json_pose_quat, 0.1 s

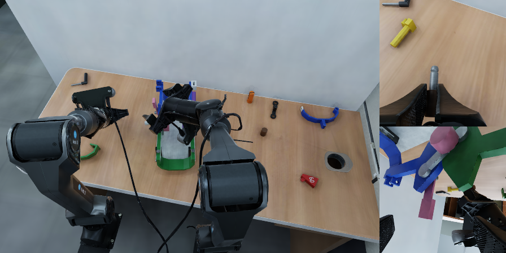R 312 70 164, 43 72 -55, -90 40 -18, 90. L 324 260 54, 62 24 -75, 41 -91 5, 13. Camera -178 -117 807, 56 11 -82, 20 -98 1
{"right": {"position": [0.312, 0.070, 0.164], "rotation": [0.436, -0.514, 0.714, 0.190], "gripper": 0.090}, "left": {"position": [0.324, 0.260, 0.054], "rotation": [0.053, -0.912, -0.205, -0.352], "gripper": 0.013}}

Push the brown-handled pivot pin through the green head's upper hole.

{"right": {"position": [0.313, 0.070, 0.163], "gripper": 0.091}, "left": {"position": [0.312, 0.272, 0.041], "rotation": [0.088, -0.912, -0.213, -0.340], "gripper": 0.000}}
